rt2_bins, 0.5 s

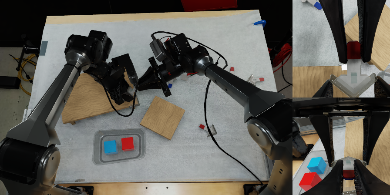R 326 79 140, -36 90 -24, 91 28 -31, 12. L 310 120 124, -14 -50 -85, -91 -27 32, 44. Camera 18 48 837, 36 2 -93, -1 -100 -2

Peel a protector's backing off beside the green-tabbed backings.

0 144 101 137 124 123 128 255 124 137 127 134 128 136 255
